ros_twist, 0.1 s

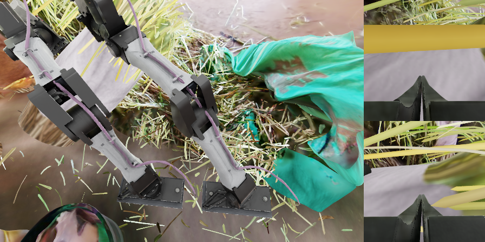R 457 365 428, 66 74 -16, 75 -64 15, 0. L 434 492 377, 86 23 -45, 45 -76 47, 0. Camera -85 2 842, 45 8 -89, 10 -99 -4

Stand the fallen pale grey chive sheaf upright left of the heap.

right_twist: {linear: {x: 0.000, y: -0.001, z: -0.004}, angular: {x: 0.00, y: 0.00, z: 0.00}}
right_gripper: {position: 0.000}
left_twist: {linear: {x: -0.003, y: -0.005, z: -0.023}, angular: {x: -0.05, y: 0.04, z: -0.04}}
left_gripper: {position: 0.000}
